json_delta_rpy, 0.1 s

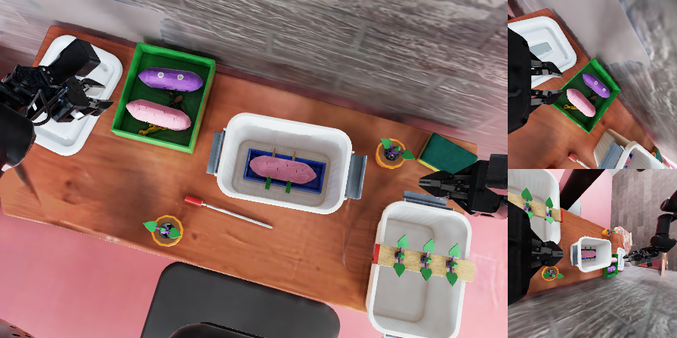R 396 -224 225, -2 74 -67, 100 4 1, 0. L 416 403 103, 36 -31 -88, -69 -73 -2, 28. Camera 203 27 1049, 17 5 -99, 27 -96 0

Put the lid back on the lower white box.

{"left": {"position": {"x": -0.5, "y": 7.3, "z": -6.5}, "rotation": {"roll": -0.1, "pitch": -0.1, "yaw": 6.3}, "grip": 0.27}}
